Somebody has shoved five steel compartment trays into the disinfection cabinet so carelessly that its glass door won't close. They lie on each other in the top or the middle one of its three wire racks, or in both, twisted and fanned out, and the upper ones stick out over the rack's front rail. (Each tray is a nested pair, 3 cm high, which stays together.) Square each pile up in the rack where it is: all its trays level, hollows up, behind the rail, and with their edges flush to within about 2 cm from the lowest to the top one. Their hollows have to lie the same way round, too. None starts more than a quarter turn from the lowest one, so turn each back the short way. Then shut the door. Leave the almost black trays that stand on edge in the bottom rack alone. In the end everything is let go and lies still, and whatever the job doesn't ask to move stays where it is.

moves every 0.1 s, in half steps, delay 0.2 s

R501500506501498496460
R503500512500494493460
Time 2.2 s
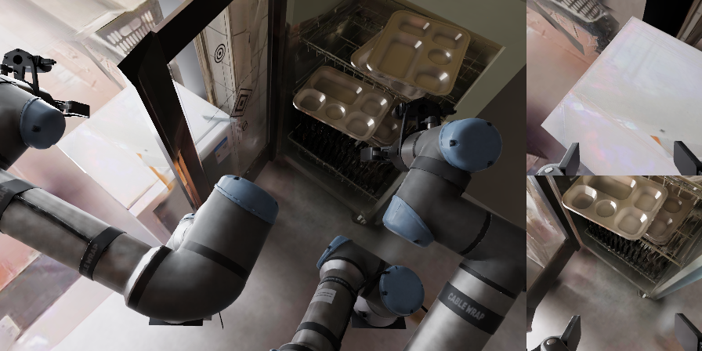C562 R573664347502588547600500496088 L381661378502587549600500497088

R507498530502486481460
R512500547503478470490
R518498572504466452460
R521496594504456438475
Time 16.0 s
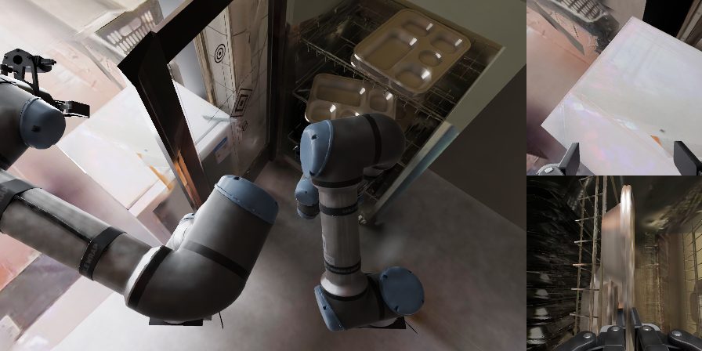C562 R568729418538514591505401513009 L381661378502587549600500497088

R548494484502470501491
R545494487502470501491
R544496488500472500491
R544498491500472500491
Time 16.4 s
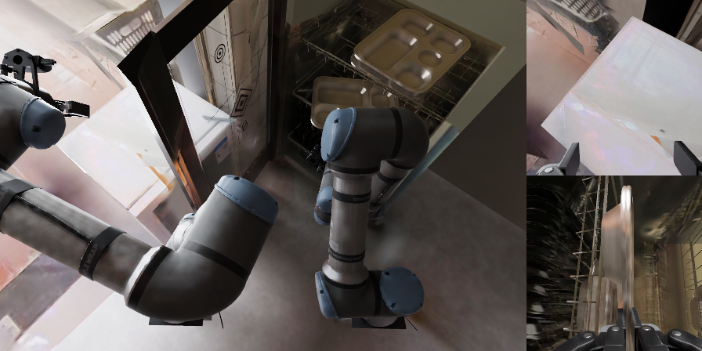C562 R574729416526514596504401513009 L381661378502587549600500497088

R543498493500472500491
R542500497500472500491
R541500499500472500491
R542500501500472500491
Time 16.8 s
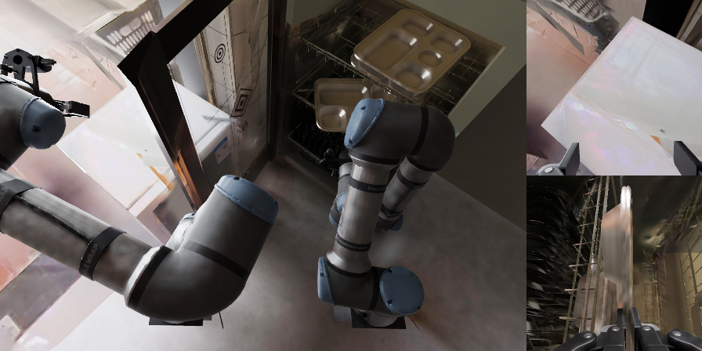C562 R579729415516514598502401514009 L381661378502587549600500497088

R542500504500472500491
R541498509500472500491
R543498513500470500491
R540500513500472500491
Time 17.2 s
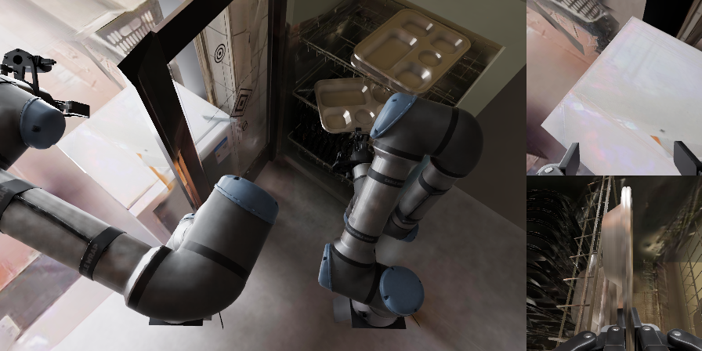C562 R584729416505514599501401514009 L381661378502587549600500497088

R538498516500474500491
R530496513500478500491
R522496511500482500491
R514500508500488500491
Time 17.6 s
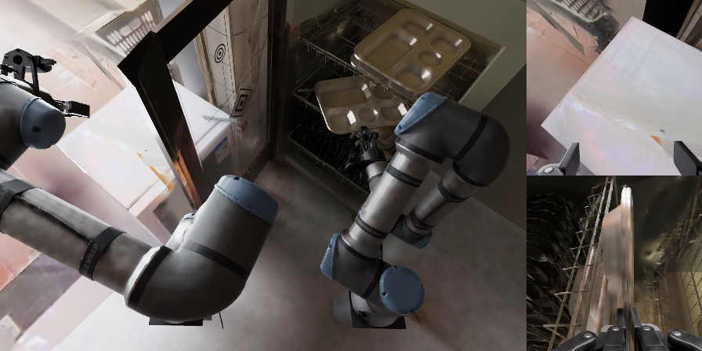C562 R590729417492514599499401514009 L381661378502587549600500497088

R508502503500492500491
R503504502502496501514
R502504501500498500513
R500504500500500500513
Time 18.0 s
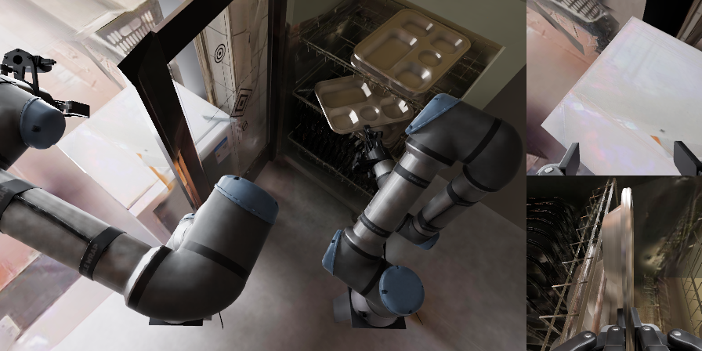C562 R591729418488514598498401514009 L381661378502587549600500497088

R498502499500500500513
R498502499500500500506
hold
hold
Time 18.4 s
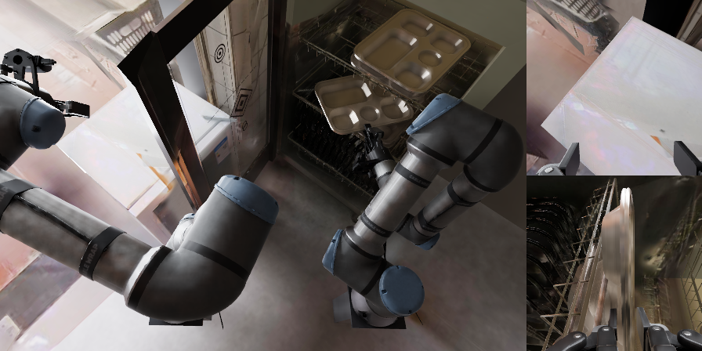C562 R592729418487514598498401514022 L381661378502587549600500497088

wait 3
R499500494
R500500487
R499498472
R500494457500502500500
R486486452500510500500
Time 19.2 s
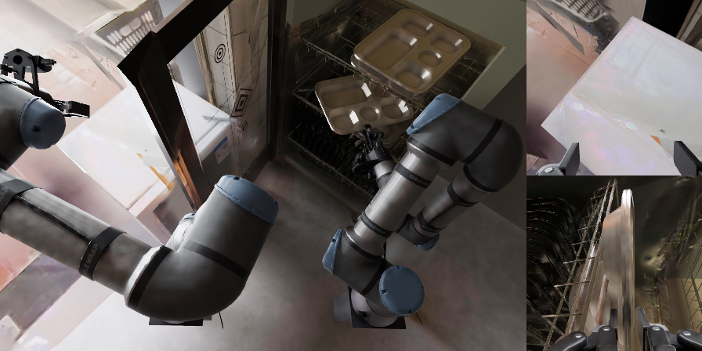C562 R591729418487514598498401514022 L381661378502587549600500497088

R470476450500518500500
R453466459500528500500
R440458467500534500500
R434454475502538501500
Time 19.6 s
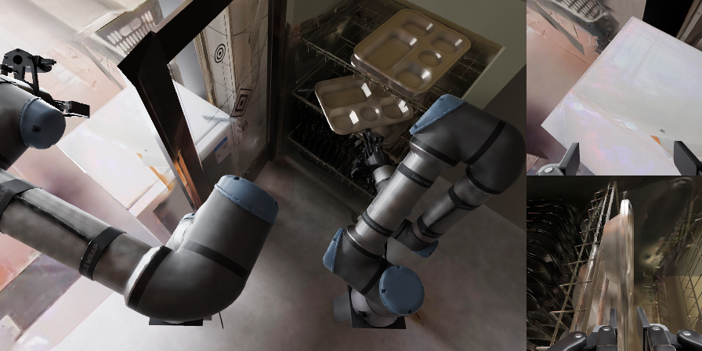C562 R590728413491514599498401514022 L381661378502587549600500497088

R432452481502540501500
R434454485502540501500
R434458488502542501500
R435462493500542500500
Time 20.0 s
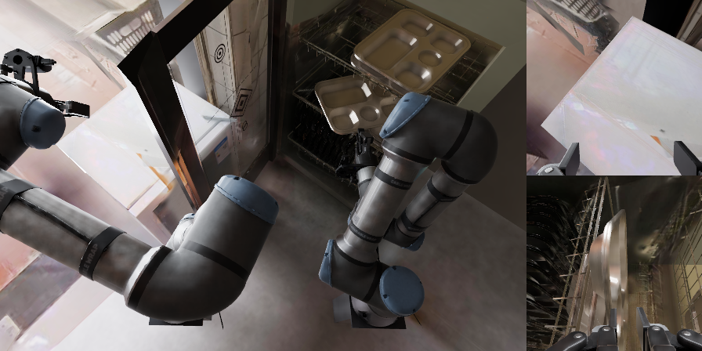C562 R582723410506514599501401514022 L381661378502587549600500497088

R435466496500544500500
R434472500500546500500
R433476502500548500500
R430488507501554498500
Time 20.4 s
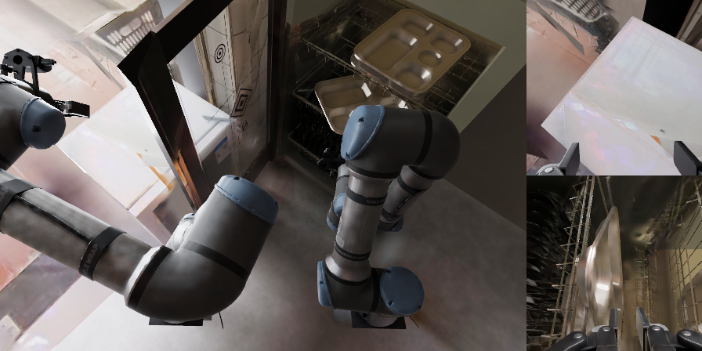C562 R574719409525515596504401514022 L381661378502587549600500497088

R427496510501558498500
R425512519503564500500
R425530523501568498500
R429542531501570498500
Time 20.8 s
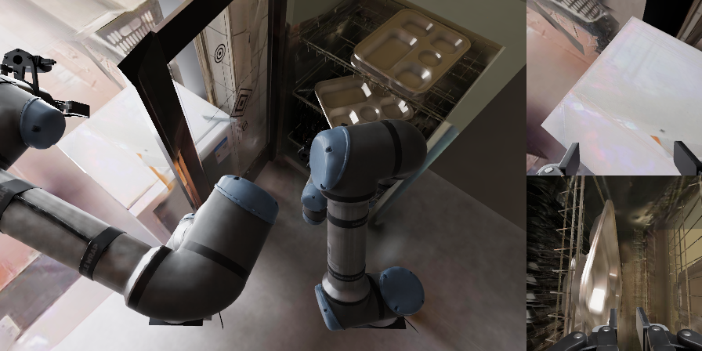C562 R566718411546515588507401513022 L381661378502587549600500497088

R433552535501568498500
R445550536501560498500
R458546536501552498500
R470536530501538498500
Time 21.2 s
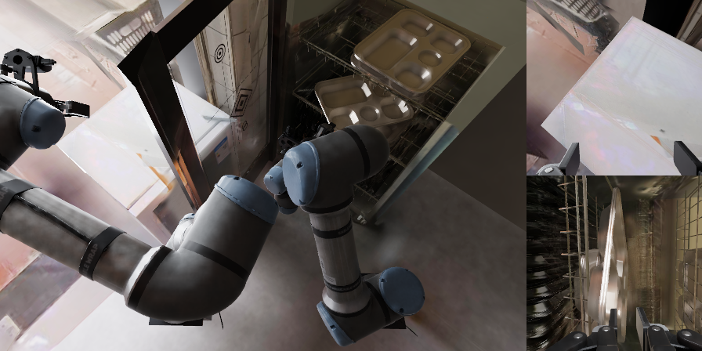C562 R558724415569515571510401511022 L381661378502587549600500497088

R481526525501528498500
R489516517501518498500
R494510511501510498500
R495504506
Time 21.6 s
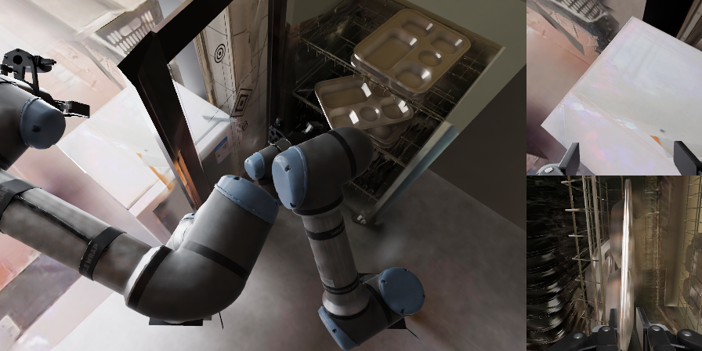C562 R555728418579515560512401509022 L381661378502587549600500497088

R498502503
hold
hold
hold
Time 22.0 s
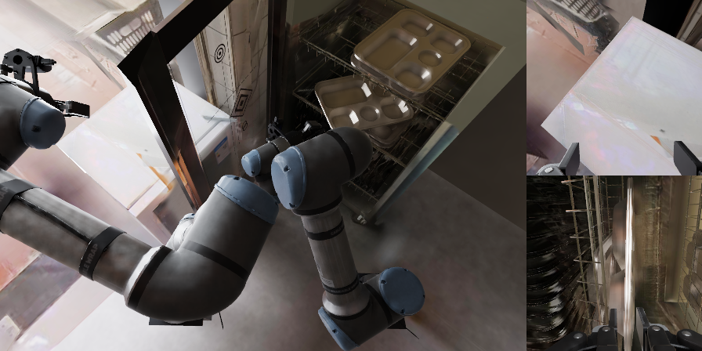C562 R555729419581514557511401508022 L381661378502587549600500497088

hold
R503500502
R506500505
R516500512
R525500517
R531500521
R536500525
